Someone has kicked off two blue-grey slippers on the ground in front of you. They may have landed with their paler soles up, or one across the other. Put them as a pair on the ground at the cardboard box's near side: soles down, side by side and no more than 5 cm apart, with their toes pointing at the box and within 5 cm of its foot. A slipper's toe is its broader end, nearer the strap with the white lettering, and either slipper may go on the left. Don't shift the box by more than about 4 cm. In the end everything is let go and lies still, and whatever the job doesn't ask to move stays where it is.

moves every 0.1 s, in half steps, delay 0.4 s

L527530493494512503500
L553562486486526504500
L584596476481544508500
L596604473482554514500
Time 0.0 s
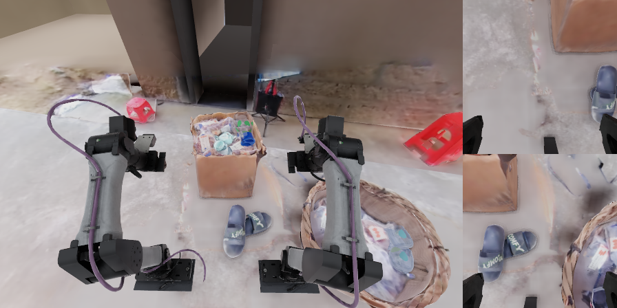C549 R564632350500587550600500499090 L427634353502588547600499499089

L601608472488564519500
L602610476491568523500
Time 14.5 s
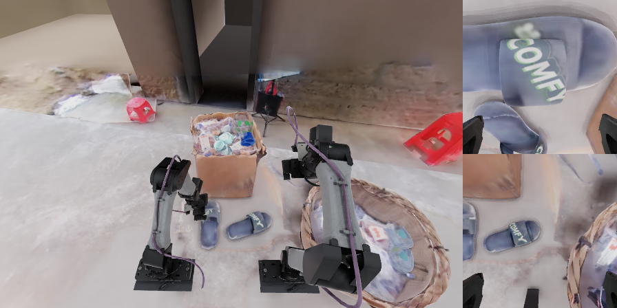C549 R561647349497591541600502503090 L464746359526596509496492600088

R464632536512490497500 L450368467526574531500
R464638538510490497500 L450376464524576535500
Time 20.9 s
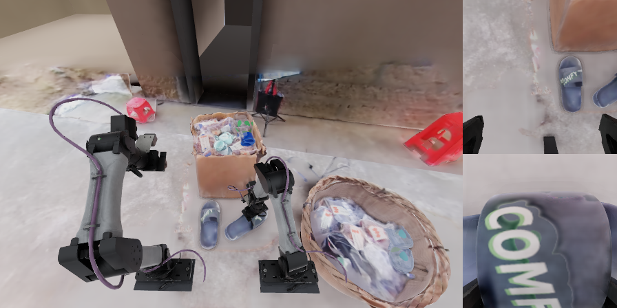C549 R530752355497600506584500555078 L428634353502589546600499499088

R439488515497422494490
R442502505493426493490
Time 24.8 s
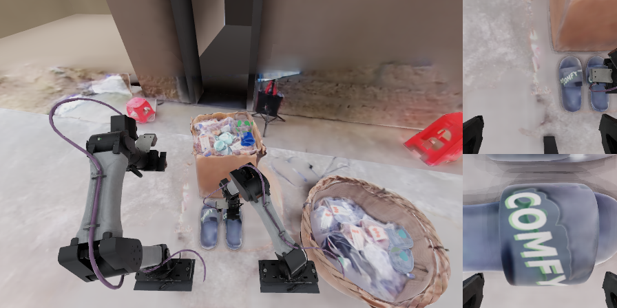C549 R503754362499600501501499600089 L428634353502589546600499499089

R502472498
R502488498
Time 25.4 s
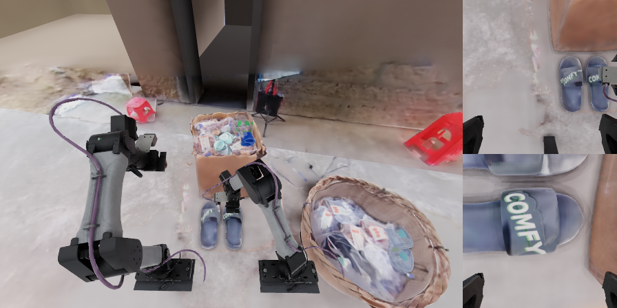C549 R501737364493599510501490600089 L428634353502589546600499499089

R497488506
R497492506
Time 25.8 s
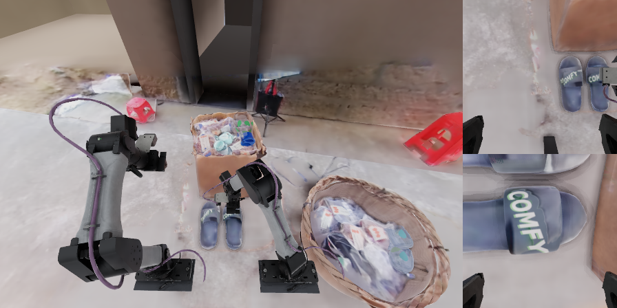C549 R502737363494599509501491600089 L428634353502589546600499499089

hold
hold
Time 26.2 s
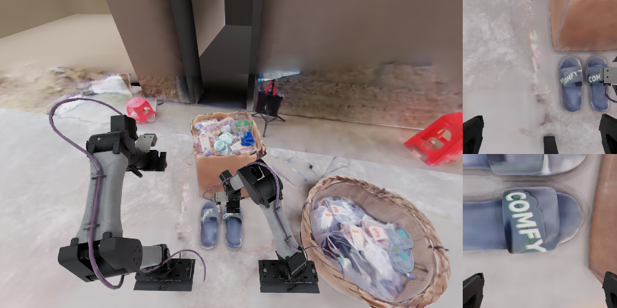C549 R502736364493599510501490599089 L428634353502589546600499499089

hold
hold
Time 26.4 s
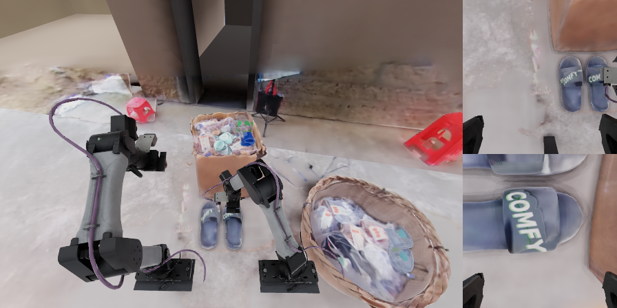C549 R502736364493599510501490599089 L428634353502589546600499499089

hold
hold
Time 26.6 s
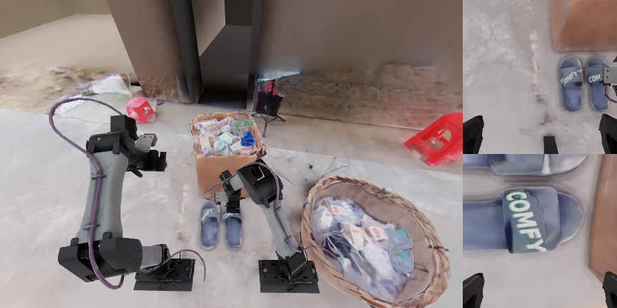C549 R502736364493599510501490599089 L428634353502589546600499499089

hold
hold
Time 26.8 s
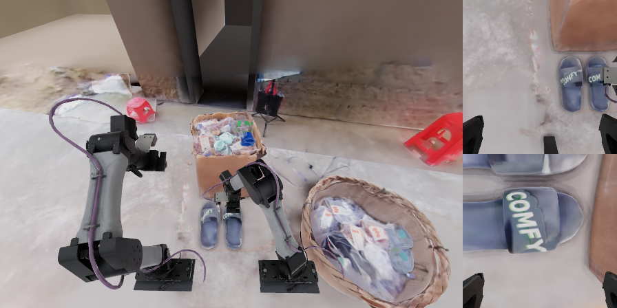C549 R502736364493599510501490599089 L428634353502589546600499499089

hold
hold
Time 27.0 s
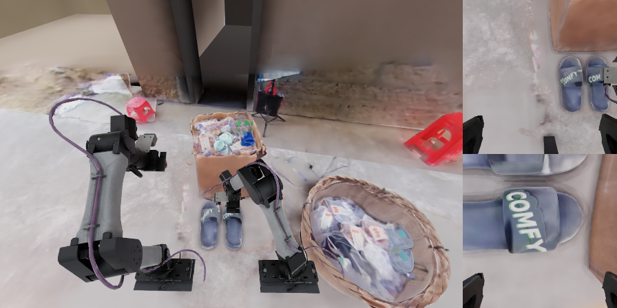C549 R502736364493599510501490599089 L428634353502589546600499499089

done
